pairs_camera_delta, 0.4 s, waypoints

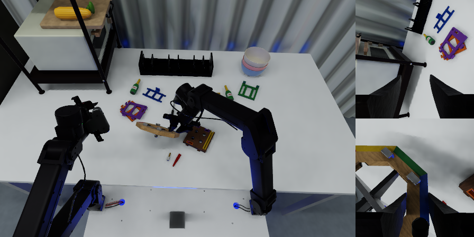R -18 56 879, -50 62 60, 85 22 48, 30. L -288 -32 745, 8 -50 86, 28 84 46, 43. Camera 853, 1 -56 -83

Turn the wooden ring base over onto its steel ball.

R: position x=-28 y=-15 z=+24 rotation rx=+20.7 ry=-9.6 rz=-16.4 grip=-30 | L: position x=-7 y=+0 z=-3 rotation rx=+0.9 ry=-1.1 rz=-2.9 grip=+1
